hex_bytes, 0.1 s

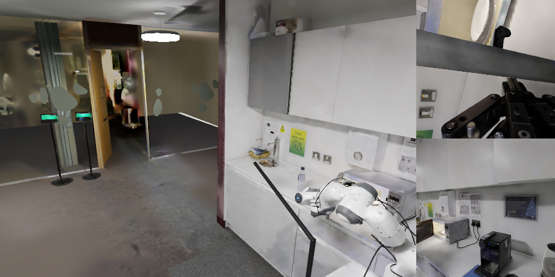R 860 925 1600, 81 32 48, -13 91 -39, 0. Camera 1060, 0 27 96, 100 0 0

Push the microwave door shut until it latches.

8A181E84D82481075EFFE
